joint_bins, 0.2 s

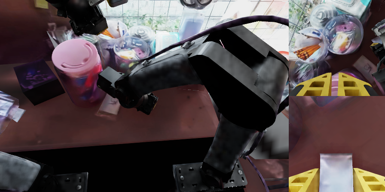R joints 49 103 54 -37 36 85, 270 -64 17, 48 -34 -81, -59 -80 -2, 35. L joints -23 85 95 -65 11 45, 322 57 285, 44 -40 -80, -88 -37 -30, 4. Camera -74 2 555, 55 -10 -83, -9 -99 6

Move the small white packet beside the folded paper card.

128 128 128 127 128 128 78 128 128 128 128 128 128 10
